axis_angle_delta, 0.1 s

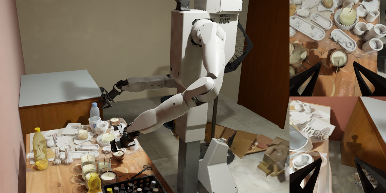R 584 -303 131, 75 -9 -65, 1 -99 15, 89. L 587 283 87, 20 -61 -77, -95 -31 -1, 89. Base. Camera 915 1785 958, -29 -89 -34, -95 30 0

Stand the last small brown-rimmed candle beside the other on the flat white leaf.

right position: 0.0 0.0 0.0; gripper: 8.9
left position: -0.1 -0.4 -2.1; rotation: 0.82 0.42 0.38 0.4; gripper: 9.0
base: 0.0 0.0 0.0
